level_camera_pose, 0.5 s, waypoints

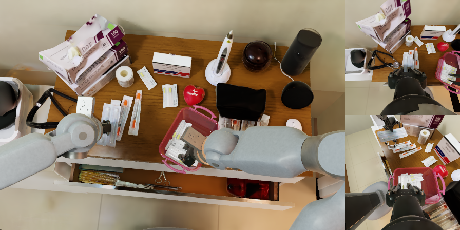R 29 1263 291, -33 92 20, 51 0 86, 25. L -216 1195 366, 4 93 38, 100 0 -10, 16. Camera 1305, 0 95 31, 100 0 0
R507816323467592520551500586025 L446799342504593538600500490016

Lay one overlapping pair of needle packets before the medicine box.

R507818323468593519551500586000 L446799342503593538600500490000
